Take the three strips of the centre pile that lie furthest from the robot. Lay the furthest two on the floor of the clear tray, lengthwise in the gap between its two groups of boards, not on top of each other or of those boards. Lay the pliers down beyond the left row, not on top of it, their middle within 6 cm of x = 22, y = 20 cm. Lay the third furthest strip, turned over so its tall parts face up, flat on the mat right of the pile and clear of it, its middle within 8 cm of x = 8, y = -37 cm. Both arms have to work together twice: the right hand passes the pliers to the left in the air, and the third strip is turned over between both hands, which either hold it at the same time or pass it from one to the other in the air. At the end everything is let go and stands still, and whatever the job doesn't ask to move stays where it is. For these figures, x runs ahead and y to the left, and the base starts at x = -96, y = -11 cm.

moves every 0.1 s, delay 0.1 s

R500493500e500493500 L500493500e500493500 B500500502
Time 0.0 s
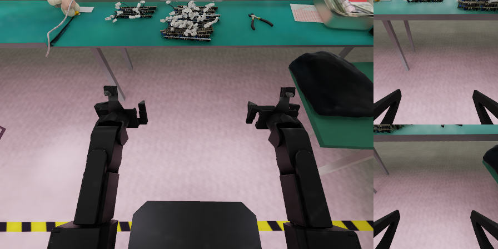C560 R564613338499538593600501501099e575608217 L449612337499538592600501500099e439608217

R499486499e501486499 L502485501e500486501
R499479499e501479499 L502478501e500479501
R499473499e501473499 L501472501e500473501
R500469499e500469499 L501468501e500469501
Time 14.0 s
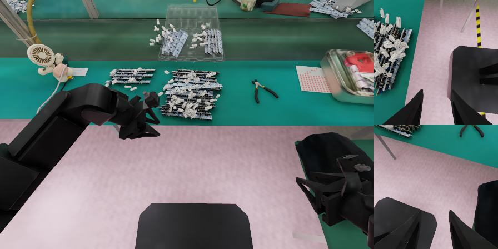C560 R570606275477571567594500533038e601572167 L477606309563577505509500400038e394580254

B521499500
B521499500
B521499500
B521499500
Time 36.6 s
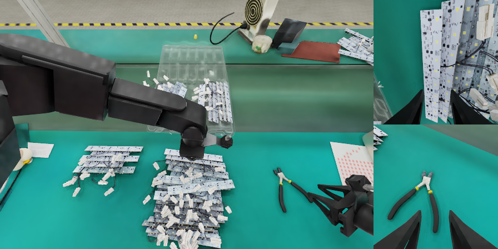C560 R587624268464570561586500551038e615562168 L503629296500599489487489401037e435545309

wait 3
R500502500 L501501501
R500505500 L501504502500501501500
R500504500 L501503502
R498504501 L501504500
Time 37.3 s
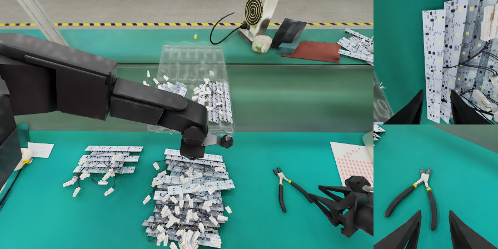C560 R588626268465571561586499551038e615562168 L504630297499599490487490401037e436545309

R497505501 L500505499
R497505501 L500505498
R496506501 L500506497
R495506501 L500507497
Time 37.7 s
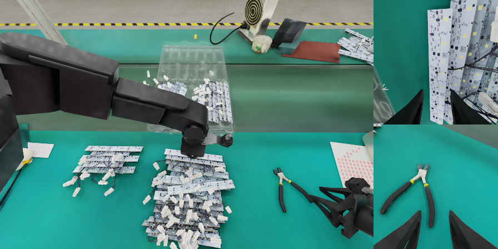C560 R589628267466572560586498551038e615562168 L504631299499600491487491401037e436545310

R495505503 L499507496
R495505504 L499505494
R494505504 L500503493
R494504504 L500503494
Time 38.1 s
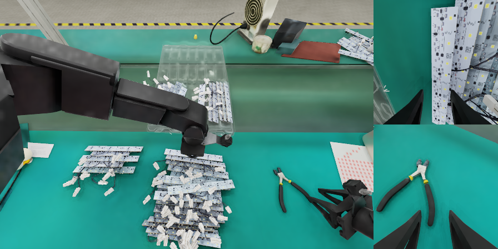C560 R590630266466572560586498551038e615563168 L504632299499600491487491401037e437545309

R494505503 L500503494
R494505505 L500503494
R494504504 L500502495
R493502505 L500500497
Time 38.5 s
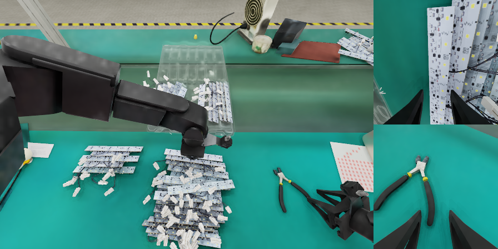C560 R590632266466572560586499551038e614564169 L504633298499599490487490401037e437546309

R493500505
R493499505
R493499505
R493499505
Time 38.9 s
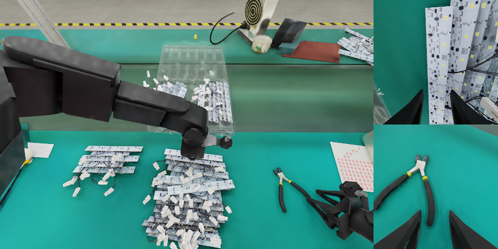C560 R590633266466572560586499551038e614564169 L504633298499599490487490401037e437546309

R495499503
R498499501
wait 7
R500501500 L501502502
R500503500 L502504503500501500500
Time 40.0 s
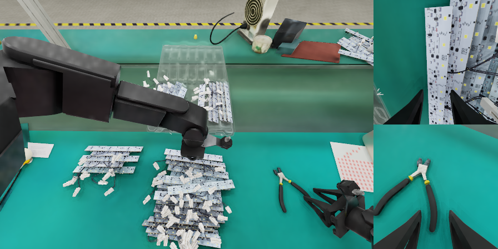C560 R588633267465571561586499551038e613565169 L504633298499599490487490401037e437546309

R500505500 L502505505
R500506500 L502506507
R501503500 L500506508
L500505508
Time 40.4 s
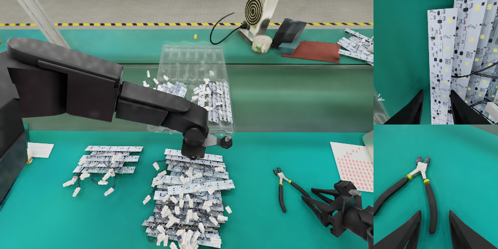C560 R588635267465571561586499551038e613566170 L505635299499599489486489402037e438547309

L500503506
L500502504e500503498
L500501504e499503498
L500502503
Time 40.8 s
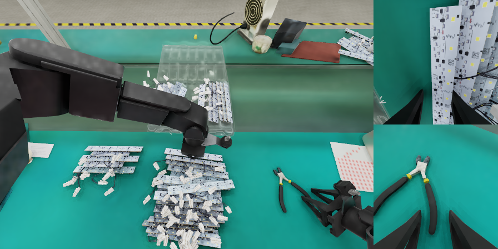C560 R588635267465571561586499551038e613567170 L504636300498599489484489402037e438547309

L500502503
L499502503
R501499500500499500462 L499502503500499500495
R501499500500499500462 L499502503500499500495
